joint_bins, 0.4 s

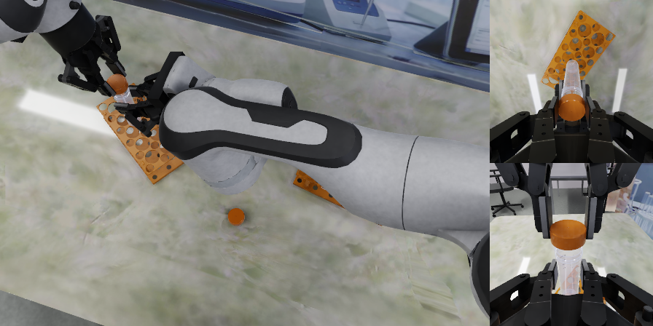R joints 151 -68 -107 -123 10 180 -135, 489 277 183, 3 90 -42, 100 -3 0, 27. L joints 19 -2 -4 -129 -18 121 -109, 489 293 245, -2 -26 -96, 100 -4 -1, 32. Camera 172 -50 872, 36 12 -93, 31 -95 0

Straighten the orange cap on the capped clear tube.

128 128 128 128 128 128 127 1 128 130 128 126 128 132 129 0
